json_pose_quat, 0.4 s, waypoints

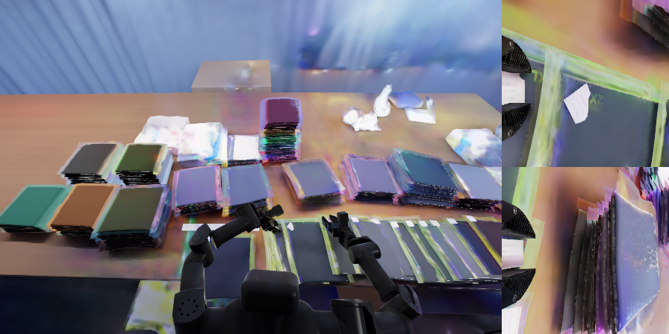R 596 -380 60, 83 17 -54, 20 -98 1, 36. L 533 -77 49, 17 -52 -84, -95 -30 0, 36. Camera -78 28 1266, 67 4 -74, 3 -100 -3
{"right": {"position": [0.596, -0.380, 0.060], "rotation": [0.046, -0.872, -0.092, -0.479], "gripper": 0.036}, "left": {"position": [0.533, -0.077, 0.049], "rotation": [0.166, 0.774, -0.567, 0.228], "gripper": 0.036}}

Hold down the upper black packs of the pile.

{"right": {"position": [0.591, -0.380, 0.059], "rotation": [0.047, -0.871, -0.091, -0.481], "gripper": 0.052}, "left": {"rotation": [0.165, 0.774, -0.567, 0.229], "gripper": 0.020}}
